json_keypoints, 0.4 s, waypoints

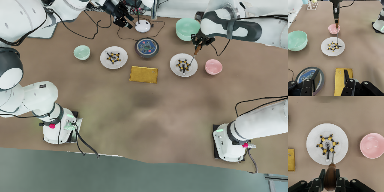R 453 -283 276, 1 0 -100, 4 -100 0, 24. L 447 113 421, 2 -71 -71, -100 -2 0, 49. Camera -230 -12 1044, 40 3 -92, 9 -100 1
{"right": {"points": [452.1, -283.6, 395.8, 452.1, -261.3, 275.8, 453.7, -305.6, 275.7]}, "left": {"points": [445.2, 198.0, 506.3, 412.6, 112.6, 421.2, 481.5, 114.1, 421.2]}}

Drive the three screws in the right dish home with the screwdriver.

{"right": {"points": [449.5, -281.2, 390.5, 457.5, -275.1, 270.5, 441.4, -287.1, 270.5]}, "left": {"points": [445.1, 197.8, 506.3, 412.9, 112.5, 421.2, 481.0, 114.0, 421.2]}}
